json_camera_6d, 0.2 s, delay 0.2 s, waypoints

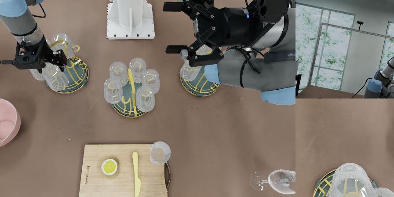R -376 -110 746, -6 47 88, -99 7 -10, 78. L 32 -136 363, -100 2 -8, -4 -98 21, 88. Camera 815, 7 -41 -91
{"right": {"position": [-0.376, -0.110, 0.746], "rotation": [0.111, 0.882, -0.458, -0.992, 0.071, -0.104], "gripper": 0.078}, "left": {"position": [0.032, -0.136, 0.363], "rotation": [0.078, -0.213, -0.974, -0.041, -0.977, 0.211], "gripper": 0.088}}

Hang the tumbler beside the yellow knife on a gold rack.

{"right": {"position": [-0.374, -0.121, 0.719], "rotation": [0.113, 0.885, -0.452, -0.991, 0.071, -0.110], "gripper": 0.083}, "left": {"position": [0.032, -0.136, 0.363], "rotation": [0.072, -0.213, -0.974, -0.046, -0.977, 0.210], "gripper": 0.088}}
